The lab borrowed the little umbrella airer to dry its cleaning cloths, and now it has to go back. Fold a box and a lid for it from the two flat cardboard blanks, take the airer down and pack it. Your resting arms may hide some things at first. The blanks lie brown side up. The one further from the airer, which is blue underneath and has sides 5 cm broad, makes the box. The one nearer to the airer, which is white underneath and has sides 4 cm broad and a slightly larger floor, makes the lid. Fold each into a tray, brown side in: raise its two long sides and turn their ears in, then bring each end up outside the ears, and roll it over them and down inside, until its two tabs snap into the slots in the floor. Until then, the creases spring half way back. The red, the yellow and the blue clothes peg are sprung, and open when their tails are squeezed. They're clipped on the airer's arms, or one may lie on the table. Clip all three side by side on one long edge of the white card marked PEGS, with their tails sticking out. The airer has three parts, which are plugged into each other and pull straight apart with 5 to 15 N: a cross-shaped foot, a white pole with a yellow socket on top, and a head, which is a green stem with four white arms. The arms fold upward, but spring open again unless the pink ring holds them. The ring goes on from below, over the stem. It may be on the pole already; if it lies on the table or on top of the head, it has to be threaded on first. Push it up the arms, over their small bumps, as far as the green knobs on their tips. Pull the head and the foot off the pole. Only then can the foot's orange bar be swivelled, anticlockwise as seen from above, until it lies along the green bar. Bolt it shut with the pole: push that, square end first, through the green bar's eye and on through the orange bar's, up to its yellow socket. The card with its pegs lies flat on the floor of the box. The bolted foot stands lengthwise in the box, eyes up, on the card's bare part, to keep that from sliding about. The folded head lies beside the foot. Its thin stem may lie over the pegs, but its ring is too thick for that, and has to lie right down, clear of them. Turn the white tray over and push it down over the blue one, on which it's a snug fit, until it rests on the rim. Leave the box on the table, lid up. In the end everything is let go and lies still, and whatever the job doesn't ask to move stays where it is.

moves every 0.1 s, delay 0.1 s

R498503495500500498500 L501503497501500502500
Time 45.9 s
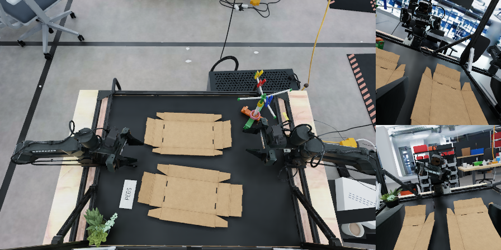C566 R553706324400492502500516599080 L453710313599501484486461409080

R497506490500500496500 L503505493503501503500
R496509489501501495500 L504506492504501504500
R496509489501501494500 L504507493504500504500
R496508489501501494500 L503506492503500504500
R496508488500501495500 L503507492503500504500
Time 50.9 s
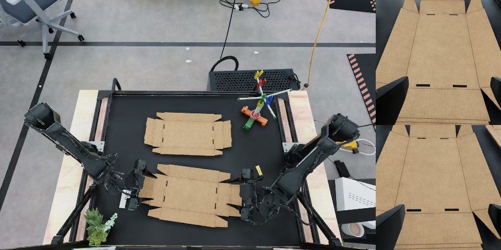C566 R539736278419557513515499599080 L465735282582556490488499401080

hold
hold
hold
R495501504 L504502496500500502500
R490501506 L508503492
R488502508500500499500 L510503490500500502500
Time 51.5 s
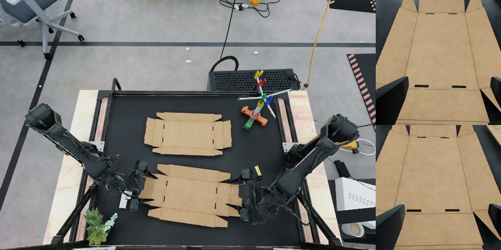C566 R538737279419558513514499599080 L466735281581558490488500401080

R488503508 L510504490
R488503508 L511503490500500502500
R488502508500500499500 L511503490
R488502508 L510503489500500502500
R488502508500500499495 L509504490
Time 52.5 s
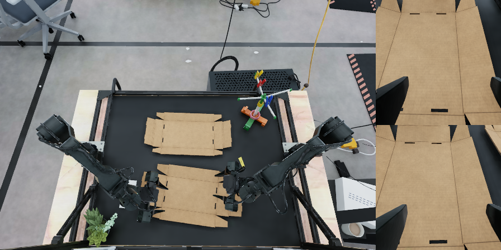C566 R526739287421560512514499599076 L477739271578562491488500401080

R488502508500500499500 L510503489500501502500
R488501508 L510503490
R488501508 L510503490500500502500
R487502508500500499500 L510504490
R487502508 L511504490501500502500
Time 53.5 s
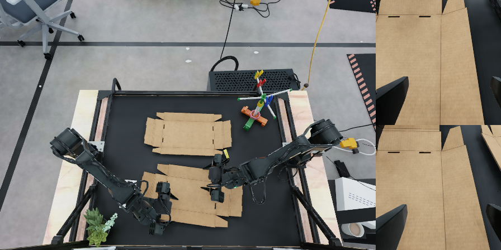C566 R514742295423562512514499599076 L487743261574567491487501401080

R490502506500500499495 L504507497
R488502508 L506508496
R488503508 L506508496
R488503508500499499500 L506508497
R488503507 L505508497
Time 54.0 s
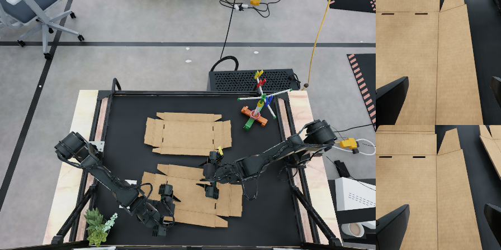C566 R509743298423563511514500599071 L490746260573567491488501401080

R488503507 L505508496500501501500
R489507506 L505510498
R489509505 L505512499
R491511504 L504513501
R491511503500500499500 L504513500
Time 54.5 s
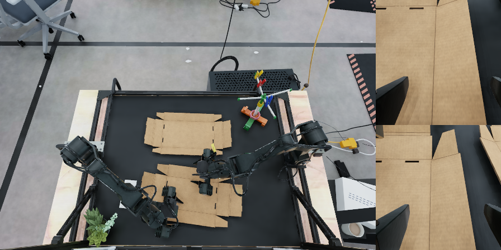C566 R503746301424564511514500599071 L492751259573568491487500401080

R492510504 L504512500
R493511502 L502507500
R494513500 L500503501
R494514500 L500500501
R495514500
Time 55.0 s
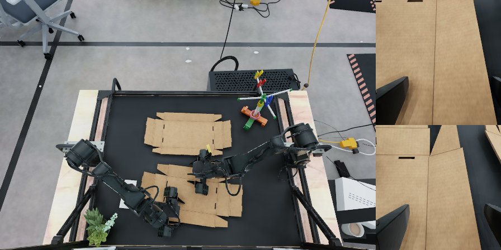C566 R500752302424565511514500599071 L493755259573568491487500401080

R497510500
R498505499
R499501498
R499500494 L500500504
R499500492 L500500507
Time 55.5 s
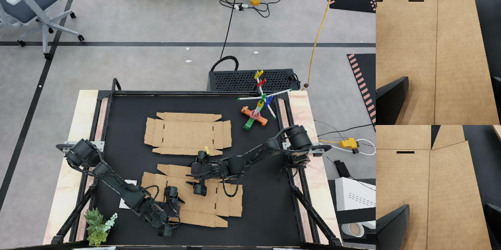C566 R498755302424565510513500599071 L493755260573568491487500401080

R499497495500500500493 L501498507
R500494497500500500493 L501494506
R500493496500500500489 L501493508
R500491494500500500492 L501493510
R500491493499499500487 L501493511
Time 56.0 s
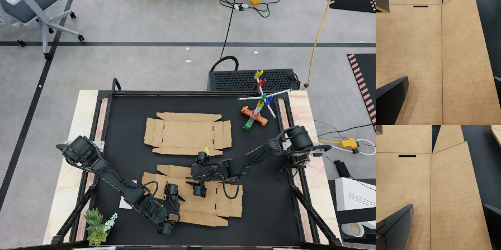C566 R498753301425564513515498599062 L494752261573568489486499401080

R500492492499499500490 L501494512
R500495492500499500483 L501495512
R500496492500499500487 L501497511
R500497495500499499492 L501498510
R500497497499500499488 L501498508
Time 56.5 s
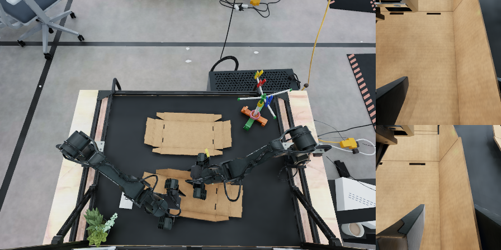C566 R498750298424564512514499599042 L494749266573568490487499401080

R500497497499500500489 L501499508
R500498497500500500493 L501499507
R500498497 L500499507
R500498497 L500499504
R500499498500500500489 L500500504
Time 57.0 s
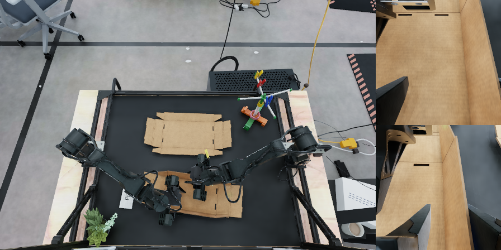C566 R498749297425565511514499599031 L495748269573568490487500401080

R500499497499500500489 L501500505
R499499496499500500493 L501500507
R499499496 L501500507
R500499496 L500500506
L500499503
